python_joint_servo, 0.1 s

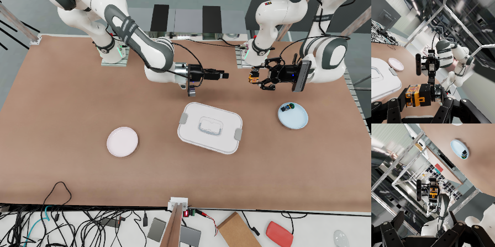R joints 28 30 30 -98 123 139 -13, 409 204 372, 2 100 0, -72 1 -70, 89. L joints 6 -8 8 -147 -78 86 94, 404 334 362, 3 -100 -6, -69 -6 72, 66. Camera 836 28 933, -33 0 -95, -2 100 0
right.servo_j([0.486, 0.524, 0.524, -1.716, 2.139, 2.428, -0.229])
right.gripper.move(0.089)
left.servo_j([0.103, -0.133, 0.137, -2.570, -1.367, 1.493, 1.641])
left.gripper.move(0.066)

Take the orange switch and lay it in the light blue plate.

right.servo_j([0.427, 0.413, 0.531, -1.869, 2.167, 2.359, -0.250])
left.servo_j([0.157, -0.177, 0.167, -2.560, -1.251, 1.554, 1.523])
left.gripper.move(0.026)
